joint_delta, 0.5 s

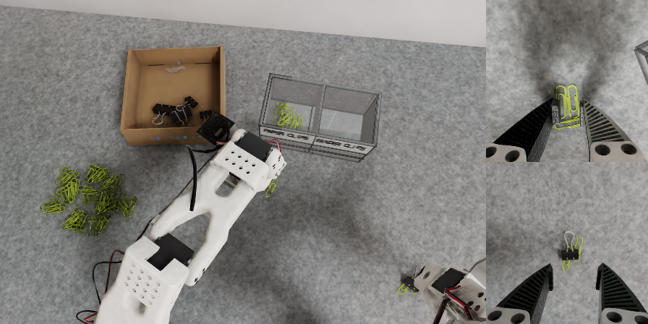R joints 40 -31 44 64 -78, 115 -236 73, 19 -15 -97, -57 -82 2, 36. L joints 21 47 -34 72 -4, 250 -19 13, 5 -4 -100, 82 -57 7, 17. Camera 113 -19 497, 31 6 -95, 10 -99 -3

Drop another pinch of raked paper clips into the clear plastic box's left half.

R500500500500500501 L498500499505502489
